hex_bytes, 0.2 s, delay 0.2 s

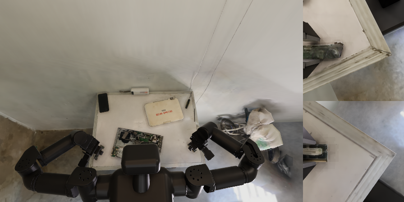R 311 1238 247, 1 100 -2, -80 -1 -60, 28. L -350 1246 214, 0 100 -1, -91 1 41, 31. Camera 1266, 1 90 44, 100 -2 0

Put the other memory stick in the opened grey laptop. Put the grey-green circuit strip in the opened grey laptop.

6E48F77D680D80B7ECFFF78B75D78980780D80DFFF
